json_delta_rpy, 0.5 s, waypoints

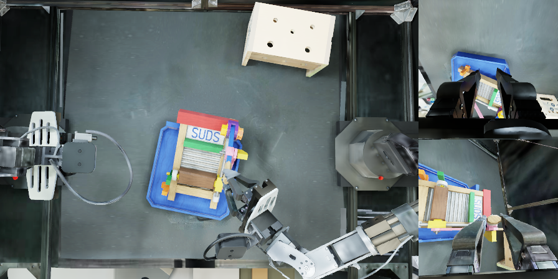R -50 -50 249, 62 61 -49, 68 -10 73, 22. L -6 251 248, 0 -26 -97, 100 1 0, 22. Camera -4 -1 859, 5 -2 -100, 1 -100 2

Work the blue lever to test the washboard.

{"right": {"position": {"x": -10.0, "y": 1.9, "z": -12.0}, "rotation": {"roll": -0.8, "pitch": -6.9, "yaw": -1.1}, "grip": 0.00}, "left": {"position": {"x": 0.9, "y": -0.4, "z": -0.7}, "rotation": {"roll": -0.1, "pitch": -0.1, "yaw": 0.0}, "grip": 0.38}}
